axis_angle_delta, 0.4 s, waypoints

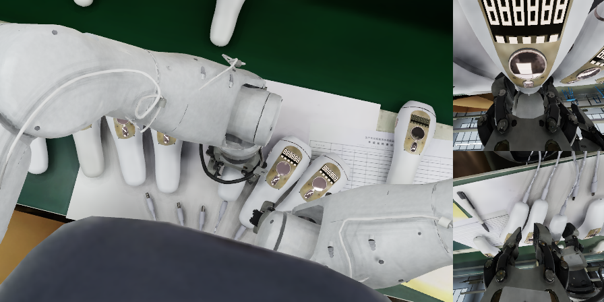R 227 -87 95, 14 7 -99, 12 99 8, 23. L 301 0 44, -23 -4 -97, -9 -99 6, 55. Camera 190 -10 974, 16 4 -99, 24 -97 0

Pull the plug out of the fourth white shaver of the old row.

right position: -0.2 5.0 -0.5; rotation: -0.90 0.21 0.37 2.7; gripper: 2.4
left position: 0.9 -0.5 0.4; rotation: -0.43 0.67 0.60 3.2; gripper: 4.0
